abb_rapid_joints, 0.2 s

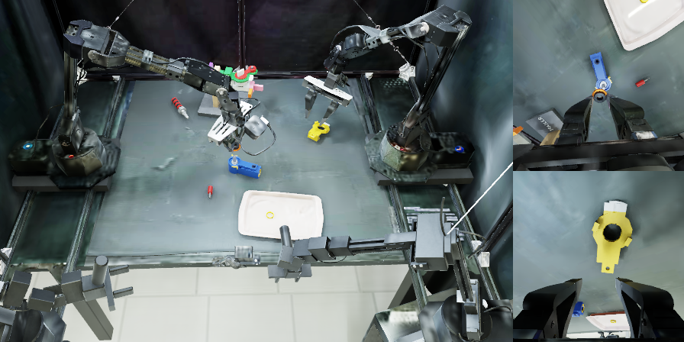R joints -49 -5 45 32 54 54, 130 -223 82, -29 31 -90, -55 -83 -11, 41. L joints -1 18 5 1 59 34, 1 23 101, 0 -12 -99, -81 58 -7, 23. Camera -883 -16 1017, 65 -2 -76, -2 -100 0
T_ROB_R: MoveAbsJ [-48.7,-4.8,45.3,32.1,53.7,53.9], vmax, fine, tool0;
T_ROB_R: g_MoveTo 40.5;
T_ROB_L: MoveAbsJ [-1.0,18.3,5.5,1.0,59.3,34.1], vmax, fine, tool0;
T_ROB_L: g_MoveTo 22.9;

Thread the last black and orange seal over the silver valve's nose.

T_ROB_R: MoveAbsJ [-49.8,-1.9,44.6,33.2,56.2,54.6], vmax, fine, tool0;
T_ROB_R: g_MoveTo 41.2;
T_ROB_L: MoveAbsJ [-1.7,20.8,2.3,0.8,64.2,33.9], vmax, fine, tool0;
T_ROB_L: g_MoveTo 0.0;
